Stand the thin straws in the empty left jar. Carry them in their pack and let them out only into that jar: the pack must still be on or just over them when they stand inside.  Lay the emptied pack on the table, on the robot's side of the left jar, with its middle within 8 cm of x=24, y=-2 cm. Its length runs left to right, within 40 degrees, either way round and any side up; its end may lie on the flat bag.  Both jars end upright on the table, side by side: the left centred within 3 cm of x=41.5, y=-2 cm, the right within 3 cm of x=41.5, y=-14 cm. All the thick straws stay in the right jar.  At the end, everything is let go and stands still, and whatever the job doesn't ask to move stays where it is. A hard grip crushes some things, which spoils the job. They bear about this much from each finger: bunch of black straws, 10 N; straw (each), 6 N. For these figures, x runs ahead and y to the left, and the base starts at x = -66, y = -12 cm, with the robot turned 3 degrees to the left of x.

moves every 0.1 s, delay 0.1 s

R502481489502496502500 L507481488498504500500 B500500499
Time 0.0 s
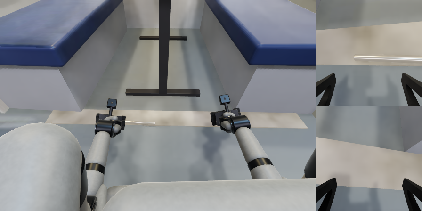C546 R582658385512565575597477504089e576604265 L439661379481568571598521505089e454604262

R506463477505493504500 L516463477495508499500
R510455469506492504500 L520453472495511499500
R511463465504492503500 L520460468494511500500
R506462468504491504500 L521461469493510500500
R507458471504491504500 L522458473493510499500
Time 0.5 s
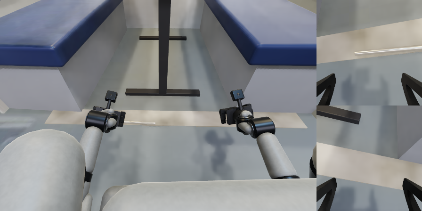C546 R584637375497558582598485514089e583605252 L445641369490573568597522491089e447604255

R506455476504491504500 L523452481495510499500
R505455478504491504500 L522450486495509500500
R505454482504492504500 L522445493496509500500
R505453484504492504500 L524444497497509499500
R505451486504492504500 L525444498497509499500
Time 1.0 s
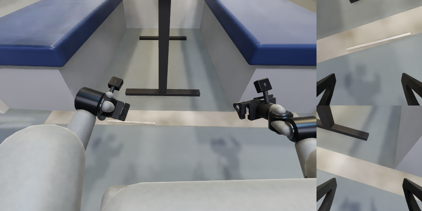C546 R588610364479548585595491528089e591601240 L459615359504580559594516472089e438596260

R506450487504492503500 L519444499499510500500
R502472493502495502500e509474491 L510463499497504502500e487462514
R502469492502495502500e508465488 L510459499499506501500
R504477494501497502500 L511476496496502501500
R507462493503496501500 L514463498498507500500
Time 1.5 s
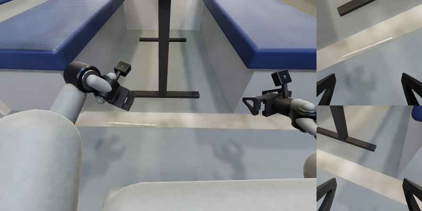C546 R591600359469542585593494536089e593600236 L465604359510582557591516461089e431588268

R502474495501497502500 L511472498498504500500
R504483497 L507480499497499501500
R503474495502497502500e504463490 L511474497497503500500
R506477494e504462489 L513478494495501500500
R507462493503496501500 L513461498498506500500
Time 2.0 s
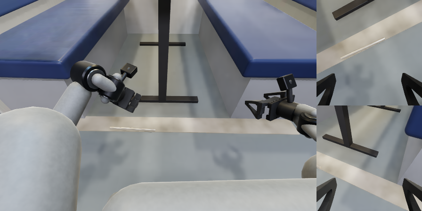C546 R592601357463538585591496541089e594599232 L470605358513583554589515456089e430586270

R503474494501496501500 L511471497497501501500
R507462492503496501500 L514461498498506500500
R503475494501497501500 L510474497497502500500
R504484497 L507482497498499502500
R504474494501497502500 L510473497498502501500
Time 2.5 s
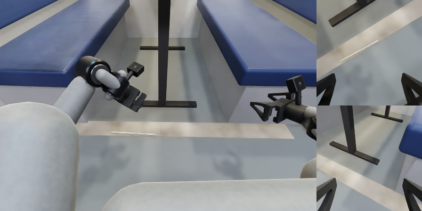C546 R592603355457534584589497546089e594598229 L474606358514584552586515452089e430583273

R506476493e502463492 L514478493495502500500
R507461492503497502500e502462492 L514460498498505499500
R503474494 L509472498498502500500
R504484497 L507481498498499502500
R503474494501498501500 L511473496498503501500
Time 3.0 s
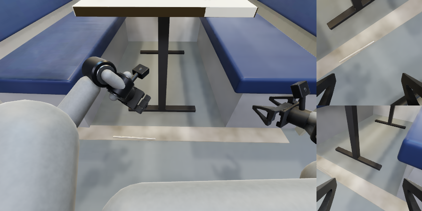C546 R594604352453530583587498550089e594598227 L479607357518586548584513447089e431583274

R505475493 L514477493496501500500
R507461491503497501500 L514461497499505499500
R503474494501497501500 L511472497498502500500
R504483497 L507482497498499502500
R504474493501498502500 L509473497498502500500
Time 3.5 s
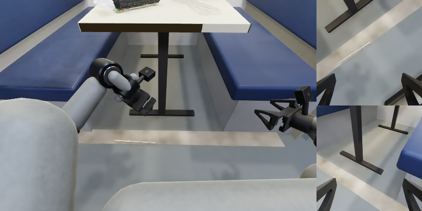C546 R595607349449528581584499554089e594597224 L483609356518587545582512444089e432582276

R505475493 L513477492496501500500
R508461491503498501500 L514461497499505499500
R504474493 L512472497498502500500
R504482496 L508482497498499502500
R503475493501498502500e490472499 L510473496498502500500
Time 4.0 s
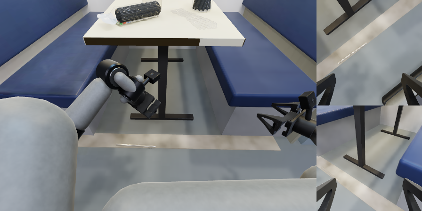C546 R596608347445524580582499557089e592598223 L488611355520588543580511440089e433583277

R506476492e489473499 L513477492496501500500
R508462490502499501500 L514462496499505499500
R504473493 L511472496499502500500
R503481497 L507481497499499502500
R503474492501498501500 L511472496499502500500
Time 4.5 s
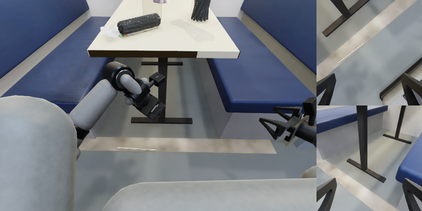C546 R598610344442521579581499559089e590599222 L492613353522589540578509438089e435583278

R506476492 L513477492496501500500
R507460490502498501500e490471499 L515462495499504499500
R503474493e488473502 L511473496499502500500
R505483497 L508482496498499502500
R503473493501499501500 L512472495499502500500
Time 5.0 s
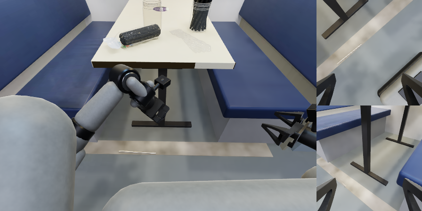C546 R600612340440520577579500561089e587600221 L497615351524590538575507435089e437584279

R504473492 L512476492497500501500
R506460490502499500500 L515462495499504499500
R502474492e490471501 L512471495499502500500
R504484495e489473504 L508481496498498502500
R504474492501499501500 L511473495498502500500
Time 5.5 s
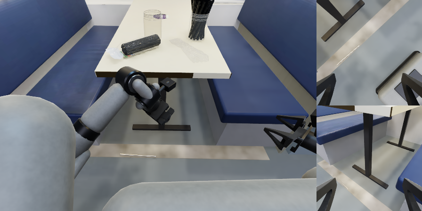C546 R601616336438518577578500563089e585601221 L501617350524590536574507433089e439585279

R505473493 L513478491497502500500
R504480497 L507481497499498502500
R502474492501498502500 L511471495499502500500
R505474492e491471503 L513477490497501501500
R506460490502499500500e491470502 L515462494499504499500
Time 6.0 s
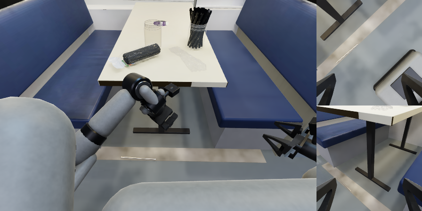C546 R602618334436516575576501565089e583603221 L505621348525591533572505431089e442587279

R502474493 L512471496499501500500
R503482496 L508482496498498502500
R503473492501499501500 L511473495499501500500
R504475492 L512476490497501501500
R506460489502498501500e496467501 L516462493499504498500
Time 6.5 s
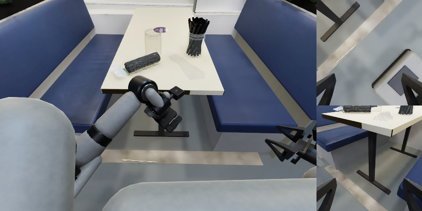C546 R604620330435514575575499566089e581604221 L509623346527591531571503429089e444589279

R502474492e495469503 L512470495499502500500
R504483496 L508480497499499502500
R504472493501499501500 L512472495499502500500
R504474493 L512475492497500501500
R506460490502498500500 L516463493498504499500
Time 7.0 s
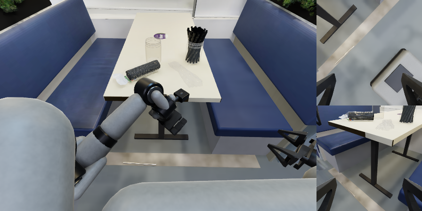C546 R606622327433511573574500568089e580604222 L514624344528591529569502427089e447590280

R502473492 L512471495499502500500
R503482496 L508481496499499502500
R503473492501499501500 L511473495499501501500
R503475492e506462497 L512476490497501501500
R506459490502498500500e508459492 L516461493499504498500
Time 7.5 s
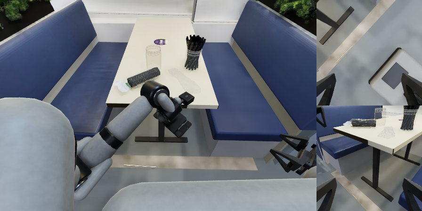C546 R606625324431509572572500569089e580604222 L518627343528592527568502426089e449591281

R503474493 L512470496499502500500
R505484495 L508482496498499503500
R501494498 L503493497499498503500
R501494499 L503495495
R500495500 L503498495
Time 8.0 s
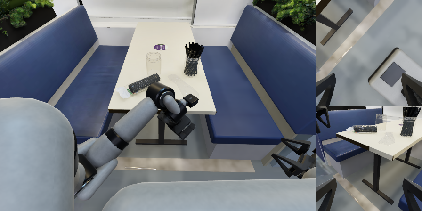C546 R607628321430507571571501570089e582603221 L520629342527593527567502426089e452591281

R501498500 L503499497
L503500496
L502499497
L501499498
hold
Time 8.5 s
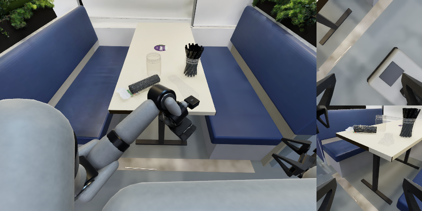C546 R608628321430508571571500570089e582603221 L521630341527593526567501426089e453592280

hold
hold
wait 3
B505500502
B510500504
B515500506
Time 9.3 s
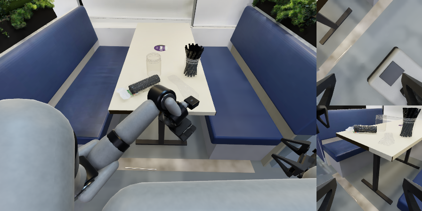C546 R608629321430508571571500570089e582603222 L521631341527593526567501426089e452592281

B518501507
L500498501 B519501507
L500498501 B519501507
L500498501 B519501507
L499498501 B519501507
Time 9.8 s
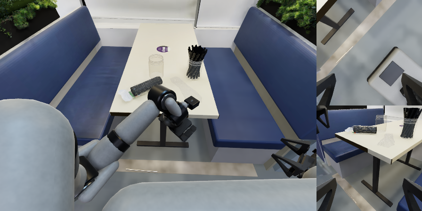C546 R608629321430508571571500570089e582603222 L521631341527593526567501426089e453592280

L499498501 B519502507
B519502507
B519502507
B520502508
B520502507
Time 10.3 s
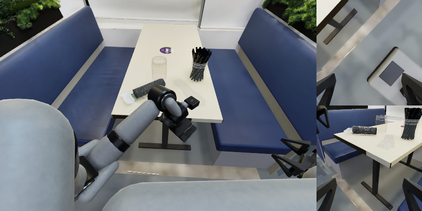C546 R608629321430508571571500570089e582603222 L521631341527593526567501426089e453592280

B520502507
B519501507
B519501507
B519501507
B519502507
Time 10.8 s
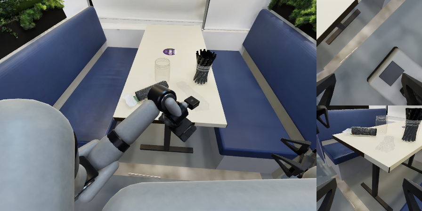C546 R608629321430508571571500570089e582603222 L521631341527593526567501426089e453592280

B519502508
B519502507
B519502507
B519502507
B519502507
